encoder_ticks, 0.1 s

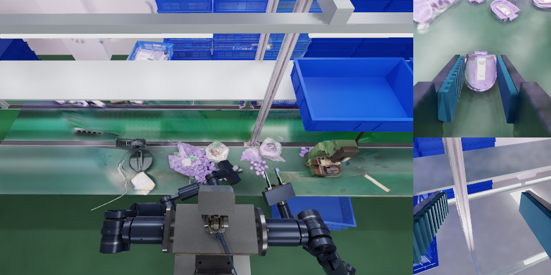R joints 65 -58 45 115 44 49 -44, 323 -316 266, 87 31 38, -34 94 0, 54. L joints -104 -123 153 -53 11 39 -12, 434 -183 18, 39 -66 -64, -86 -51 -1, 25. Camera -101 21 1365, 51 2 -86, 1 -100 -1
2784,1386,2559,3362,2551,2604,1543,54,861,651,3789,1449,2173,2490,1906,25

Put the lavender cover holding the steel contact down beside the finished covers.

2784,1386,2559,3362,2551,2604,1543,55,862,652,3790,1446,2173,2491,1907,40
